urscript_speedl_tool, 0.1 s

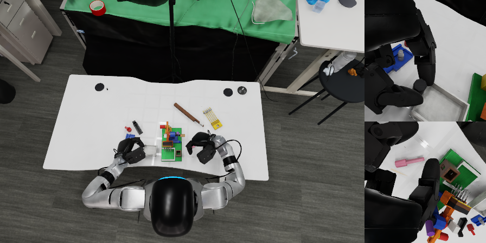R 62 1004 206, -15 86 -49, -93 5 37, 38, tips 3 62 135, 1 109 129, -42 45 65. L -214 1021 237, 49 87 2, -4 4 -100, 15, tips 16 -74 124, 14 -95 129, -36 -43 61. Camera 1091, 0 93 36, 100 0 0

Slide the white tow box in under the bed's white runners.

speedl(in_tool([0.004, 0.004, 0.001, 0.00, 0.00, 0.00]), a=5) # right
rq_move(142) # right
set_thumb([0.000, 0.000, 0.000]) # right
set_index([0.000, 0.000, 0.000]) # right
set_middle([0.000, 0.000, 0.000]) # right
speedl(in_tool([0.052, 0.011, 0.043, -0.03, -0.01, 0.01]), a=5) # left
rq_move(255) # left
set_thumb([0.000, 0.000, 0.000]) # left
set_index([0.000, 0.000, 0.000]) # left
set_middle([0.000, 0.000, 0.000]) # left
